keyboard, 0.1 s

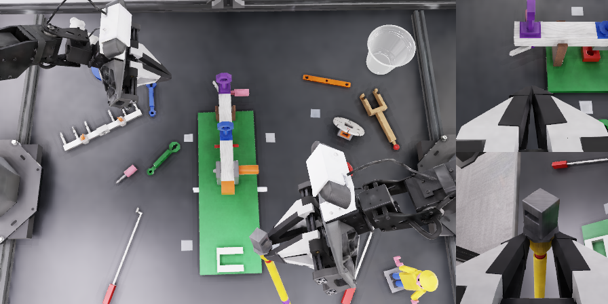R 56 575 32, -85 45 -27, 0 51 86, 17. L -128 676 347, 82 58 2, 4 -1 -100, 0. Camera 800, -1 96 29, 100 1 0

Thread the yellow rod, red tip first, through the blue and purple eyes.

R> a1 r3 s1 i1 j1 x17
